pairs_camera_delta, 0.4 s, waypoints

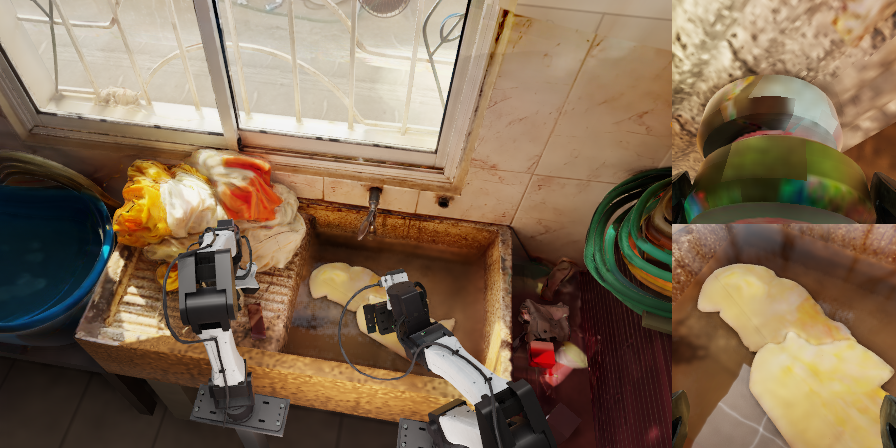R 122 184 1270, -20 -20 96, 96 -22 16, 97. L -303 201 1347, -33 68 65, 50 71 -49, 86. Camera 1414, 0 -58 -81

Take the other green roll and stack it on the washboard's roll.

R: position x=+0 y=+0 z=+0 rotation rx=+0.0 ry=+0.0 rz=+0.1 grip=+1 | L: position x=+1 y=+3 z=+14 rotation rx=+1.1 ry=+0.2 rz=+0.2 grip=+12
